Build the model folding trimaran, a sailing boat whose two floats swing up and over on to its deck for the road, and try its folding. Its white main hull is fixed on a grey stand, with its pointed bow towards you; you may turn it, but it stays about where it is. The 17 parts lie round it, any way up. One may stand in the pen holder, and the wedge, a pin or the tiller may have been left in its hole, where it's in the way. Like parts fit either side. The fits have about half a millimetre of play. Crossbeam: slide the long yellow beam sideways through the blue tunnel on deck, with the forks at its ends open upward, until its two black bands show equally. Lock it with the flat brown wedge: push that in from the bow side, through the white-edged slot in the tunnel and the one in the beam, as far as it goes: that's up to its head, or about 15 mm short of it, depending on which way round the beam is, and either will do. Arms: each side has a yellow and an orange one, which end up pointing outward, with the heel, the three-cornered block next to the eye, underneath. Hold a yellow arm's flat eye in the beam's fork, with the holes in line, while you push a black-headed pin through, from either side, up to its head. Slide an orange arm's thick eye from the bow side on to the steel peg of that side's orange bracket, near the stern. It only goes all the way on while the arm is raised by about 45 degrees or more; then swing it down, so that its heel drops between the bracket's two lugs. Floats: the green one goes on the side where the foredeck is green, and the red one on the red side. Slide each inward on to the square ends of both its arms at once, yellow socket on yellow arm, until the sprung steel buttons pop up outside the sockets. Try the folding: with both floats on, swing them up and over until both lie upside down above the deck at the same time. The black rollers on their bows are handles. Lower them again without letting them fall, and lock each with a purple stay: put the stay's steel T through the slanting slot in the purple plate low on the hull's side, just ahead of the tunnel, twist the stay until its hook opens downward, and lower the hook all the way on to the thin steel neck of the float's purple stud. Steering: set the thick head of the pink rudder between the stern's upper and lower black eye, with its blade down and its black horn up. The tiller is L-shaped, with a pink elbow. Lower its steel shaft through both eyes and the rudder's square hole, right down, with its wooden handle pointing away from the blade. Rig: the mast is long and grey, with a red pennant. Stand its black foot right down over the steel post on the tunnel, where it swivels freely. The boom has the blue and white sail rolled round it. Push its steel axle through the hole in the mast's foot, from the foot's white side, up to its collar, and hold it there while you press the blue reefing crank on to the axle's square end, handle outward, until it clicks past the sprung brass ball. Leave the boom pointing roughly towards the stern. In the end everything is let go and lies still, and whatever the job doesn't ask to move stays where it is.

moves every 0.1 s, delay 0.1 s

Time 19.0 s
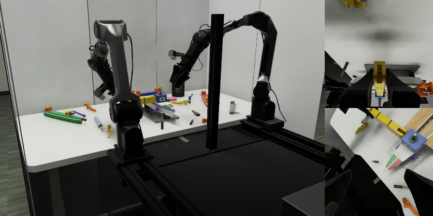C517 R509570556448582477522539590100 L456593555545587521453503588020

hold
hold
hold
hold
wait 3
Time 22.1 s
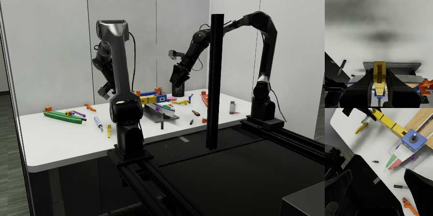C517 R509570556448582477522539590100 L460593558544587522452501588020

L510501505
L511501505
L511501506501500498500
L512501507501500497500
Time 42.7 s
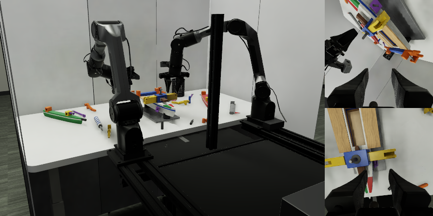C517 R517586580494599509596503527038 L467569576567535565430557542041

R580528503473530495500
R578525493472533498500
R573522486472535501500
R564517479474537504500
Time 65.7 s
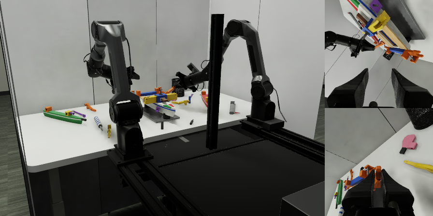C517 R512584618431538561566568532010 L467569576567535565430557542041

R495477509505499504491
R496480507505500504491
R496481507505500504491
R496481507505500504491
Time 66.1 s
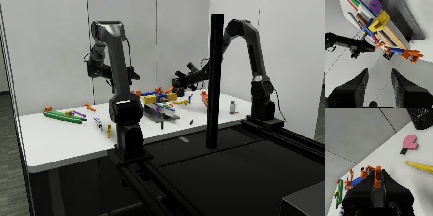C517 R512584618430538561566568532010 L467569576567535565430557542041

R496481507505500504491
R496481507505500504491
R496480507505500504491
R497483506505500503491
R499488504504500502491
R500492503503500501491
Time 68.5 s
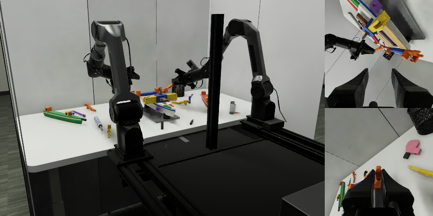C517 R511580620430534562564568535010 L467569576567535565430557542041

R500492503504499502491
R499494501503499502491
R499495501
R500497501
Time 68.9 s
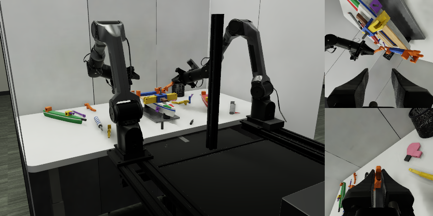C517 R511578621429532563563569537010 L467569576567535565430557542041

R500498500
R500498500
R500498500
hold
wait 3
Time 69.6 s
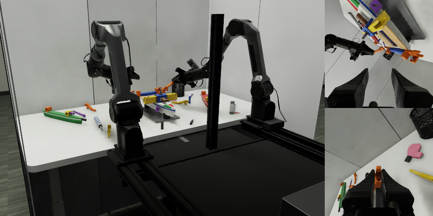C517 R511578621428531563562568538010 L467569576567535565430557542041

hold
hold
hold
hold
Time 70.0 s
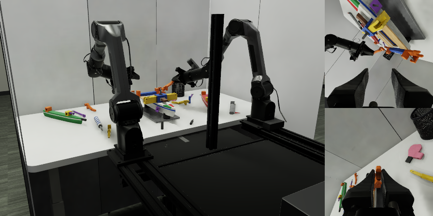C517 R511578621428530563562569538010 L467569576567535565430557542041

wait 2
R500501501
R499501503
R497501505
R496500507
R494500509
R493500511
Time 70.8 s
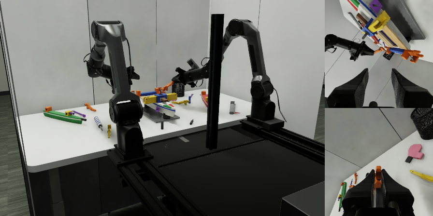C517 R511578622428531562562568538010 L467569576567535565430557542041

R494498511
R494497510
R494498510
R494497509
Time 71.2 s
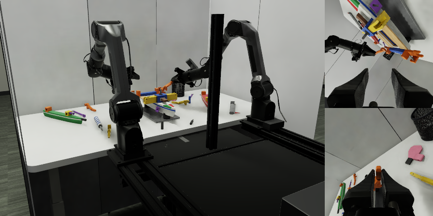C517 R509578624428531562562568538010 L467569576567535565430557542041

R494497509
R494498510
R495498508
R496498506
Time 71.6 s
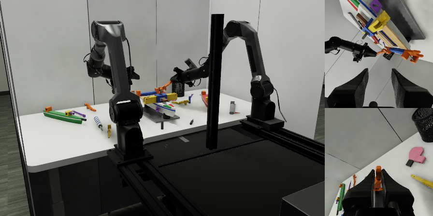C517 R508578626428531562562568538010 L467569576567535565430557542041

R497498504
R497498504
R497498504
R497498503
R497498503
R497498503
R497498503
R497498503
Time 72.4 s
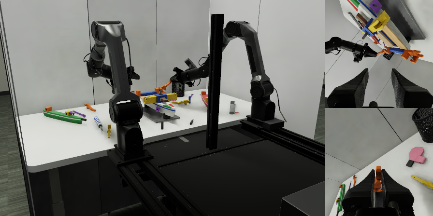C517 R508578626428531562562568538010 L467569576567535565430557542041

R498498503
R498498502
R499498501
R499498502
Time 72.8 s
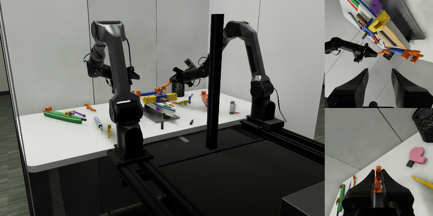C517 R508578627428531562562569537010 L467569576567535565430557542041

R499498501
R499498501
R499498501
R499498501
R499498502
R499498501
R499498501
R499498501
R499498501
R499498501
R499498501
R500500502499500502491
R500501502498500504491
R502503502496501508491
R503505502495501510491
R503505501495500510491
R504505501495500511491
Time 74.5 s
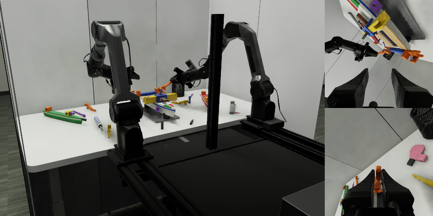C517 R509580627426529561557575534010 L467569576567535565430557542041

R504506501495500511491
R503505500495500510491
R503506500495500511491
R503507500495500512491
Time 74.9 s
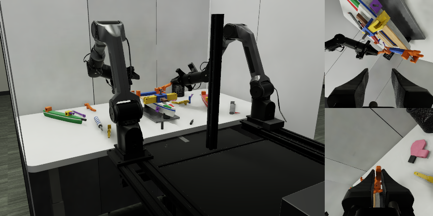C517 R509582628424525560550582529010 L467569576567535565430557542041

R503506500495500511491
R502505500496500509491
R502504500496500507491
R502502499498500505491
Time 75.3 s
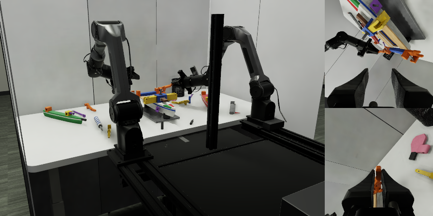C517 R510584628422520559541588525010 L467569576567535565430557542041

R501501499499500503491
hold
hold
hold
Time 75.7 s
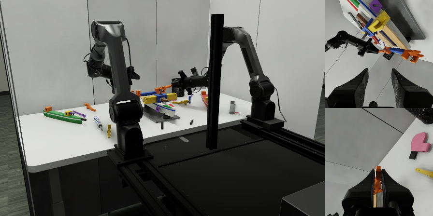C517 R510584628422520559540589524009 L467569576567535565430557542041

hold
hold
hold
R501499499499500501514 L498503502501500504500
R501500499499500501505 L495507504502500508500
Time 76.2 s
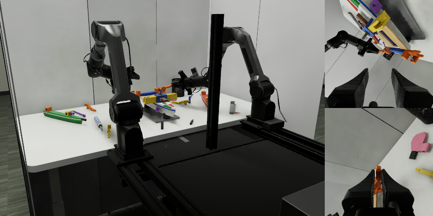C517 R510584628421519559539589524011 L467569576567535565430557543041

R501501499500500501515 L488516509505501520500
R501504500500500499509 L482524513508501531500
R502511500500500498506 L475529515509503540500
R503519500 L470530516510504544500
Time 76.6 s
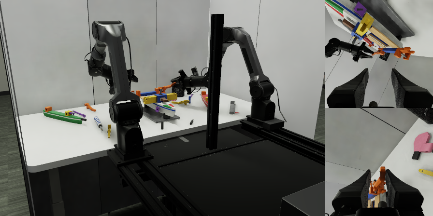C517 R510583628421517559537590524026 L463574579558546567418534547041

R503523501 L466526517509505546500
R503524500 L464523517509506547500
R502521500 L461517517509507548500
R501518499 L460514516508507548500
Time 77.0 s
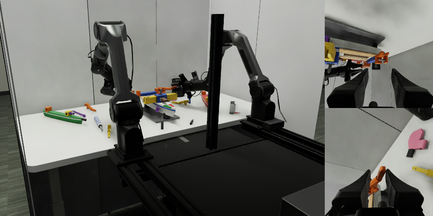C517 R510590628421517559537590523026 L452582585535562570416488554041

R501512500501500498515 L458511515506508549500
R501508500501500498515 L458509515505509549500
R505503501501500497508 L457509514503510549500
R509501503500500497500 L457508513501510549500
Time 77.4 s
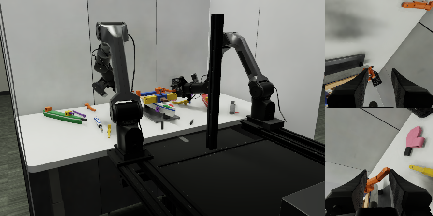C517 R510591628421516559536590523040 L439586589510569571439447560041

R512500504500500497500 L458508511499510549500
R512499502500500497500 L460507510498511549500
R508501498499499497500 L462508509496512549500
R505504496499499497500 L464508509495512549500
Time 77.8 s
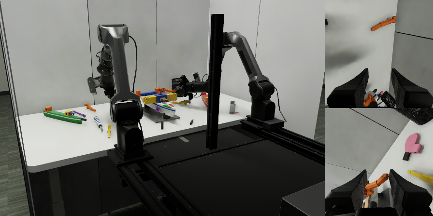C517 R513589631421515560536590524040 L427591592484570570479428567041

R503506495499499496500 L467509508492512549500
R503506495499499496500 L469510506490512548500
R503506495499499496500 L473510504489512547500
R503506495499499496500 L475508504489512546500
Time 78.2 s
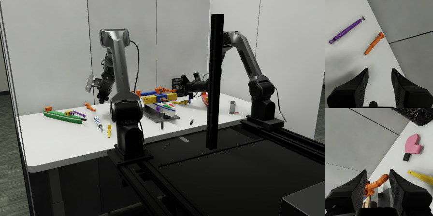C517 R513589631421515560536590524040 L416596594459562567529439574041

R503506496499499496500 L480505505488513547500
R503506496499499496500 L485503505487514547500
R503506497499500497500 L489502506487514546500
R503506497499500497500 L492501507488514545500
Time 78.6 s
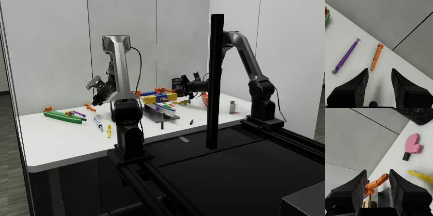C517 R513590630421516559536590524040 L412599595443549567562472573041

R502505497499500497500 L493504510491511538500
R502505497499500497500 L493508512493509530500
R502505497 L492507513497506519500
R502505497 L492504512500503512500
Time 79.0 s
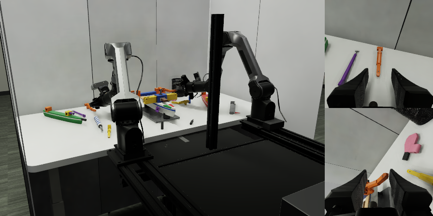C517 R513590630421516559536590524040 L410604598439540568573496568041

R502505497 L494497509502502507500
R502505498 L494493505502501505500
R501504498 L495490503502500505500
R501503499 L495490503502500504500
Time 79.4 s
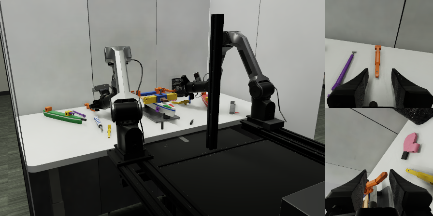C517 R514590630421518559538590523040 L410606599438539569574498567041

R501502499 L496490503502500504500
R500502499 L496491502502500504500
L496491502502500504500
L496491502502500504500
L496491501502500504500
L496492501502500504500
L496492501502500504500
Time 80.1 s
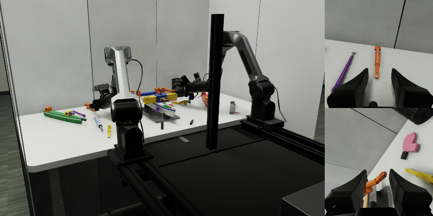C517 R514591630421518559538590523040 L409606600438538569574499567041

L496492502502500504500
L496492502502500504500
L496491502502500504500
L496491502502500504500
L496491502502500504500
L496491502502500504500
L496491502502500504500
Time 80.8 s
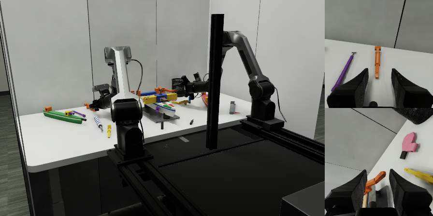C517 R514591630421519559539589523040 L409605600438538569574499567041

L497492501502500503500
L498494501
L498496501
L499497500
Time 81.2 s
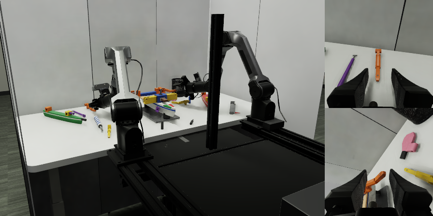C517 R514591630421519559539589523040 L409604600437536569574500567041

L499497500
L500498500
L500498500
L498500501
L496503502
L494508504
L492511504
L493511503
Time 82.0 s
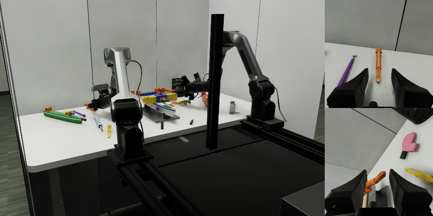C517 R514591630421519559539589523040 L407606601437535569574501567041

L494510504500499500500
L496508504
L496507504
L497506503
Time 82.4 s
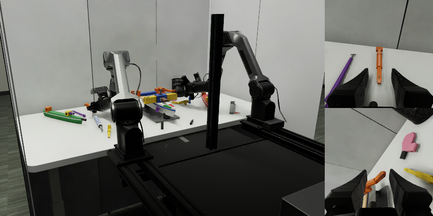C517 R514591630422519559539589523040 L406609602437535569574501567041

L496506503
L496507503
L497506502
L498505500500500499460
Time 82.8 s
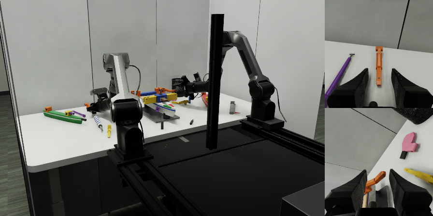C517 R514591630422519559539589523040 L404611603437534569574501567041

L499503499500500499460
L500502499500500499473
L500502500500500499491
L501501500500500499492
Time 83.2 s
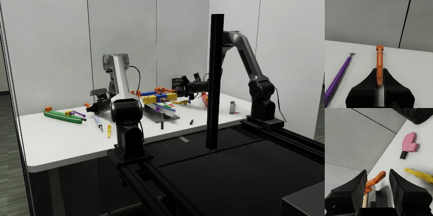C517 R514591630422519559539589523040 L404611603436535569574501568009

L500501500500500499492
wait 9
L501502500
hold
hold
hold
hold
hold
R507499503
R514499506499500499500
R514488503504496494500
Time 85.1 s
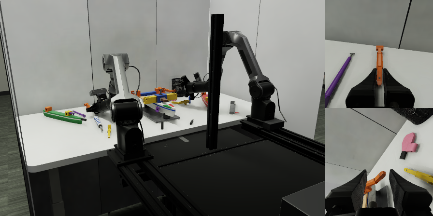C517 R515591630422519559539589523040 L404611603436535569574500568009

R510478500508491490500
R493467490516486485494
R478461483523483481494
R468452477530482479500
